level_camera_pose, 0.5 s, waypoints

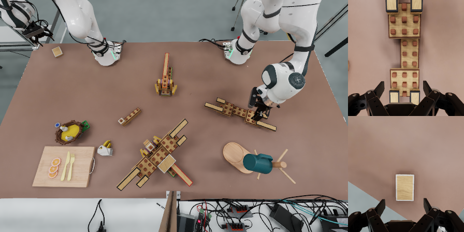R -1014 844 929, 0 100 0, -81 0 -59, 90. L 493 847 327, 1 100 -1, 37 1 93, 89. Camera 939, -2 94 34, 100 2 0
R246711482500600500419500441090 L623712332501600499537501593089

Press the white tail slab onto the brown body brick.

R245716485501600500418501443090 L623712332501600499537501593090
